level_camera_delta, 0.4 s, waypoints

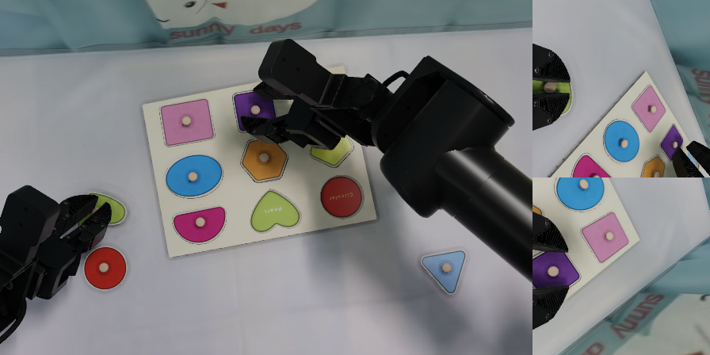R -11 910 262, -59 77 25, 40 0 92, 37. L -232 922 122, 33 76 56, 86 0 -51, 12. Camera 952, 0 98 18, 100 0 0

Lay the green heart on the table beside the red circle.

R494504504500499500501 L498506500500501500488
